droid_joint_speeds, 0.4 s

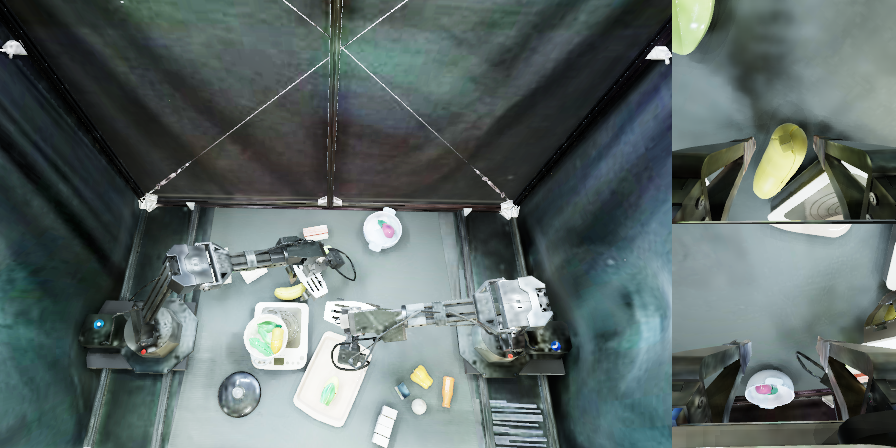R joints 3 12 2 -19 81 -71, 50 -76 156, 33 -7 -94, 19 98 -1, 53. L joints 22 33 -4 -3 77 -11, 139 90 24, -16 24 -96, -84 -54 0, 52. Camera -218 4 1217, 43 -2 -90, 1 -100 3

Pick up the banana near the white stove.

[0.00, 0.00, 0.00, 0.00, 0.00, 0.00, 0.13, -0.01, 0.01, 0.01, 0.00, -0.02, -0.01, 0.83]
